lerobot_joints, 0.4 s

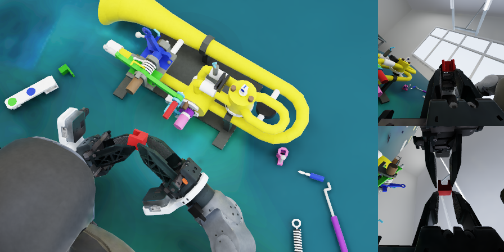R joints -13 -54 37 -26 -88 3 -42, 208 -15 220, 28 88 38, -77 -3 64, 23. L joints -12 50 -55 -24 -84 -30 -38, 203 10 213, 42 -74 52, -79 -2 61, 23. Camera 6 -175 949, 33 14 -93, 40 -92 0
{"right_j1.pos": -12.8, "right_j2.pos": -54.2, "right_j3.pos": 36.7, "right_j4.pos": -25.6, "right_j5.pos": -88.3, "right_j6.pos": 2.8, "right_j7.pos": -42.2, "right_grip.pos": 28, "left_j1.pos": -11.9, "left_j2.pos": 50.0, "left_j3.pos": -54.9, "left_j4.pos": -24.1, "left_j5.pos": -83.6, "left_j6.pos": -30.3, "left_j7.pos": -38.1, "left_grip.pos": 28}

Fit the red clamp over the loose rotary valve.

{"right_j1.pos": -12.8, "right_j2.pos": -54.0, "right_j3.pos": 36.7, "right_j4.pos": -25.6, "right_j5.pos": -88.4, "right_j6.pos": 2.6, "right_j7.pos": -42.1, "right_grip.pos": 8, "left_j1.pos": -11.8, "left_j2.pos": 50.0, "left_j3.pos": -54.7, "left_j4.pos": -24.1, "left_j5.pos": -83.6, "left_j6.pos": -29.8, "left_j7.pos": -38.4, "left_grip.pos": 46}
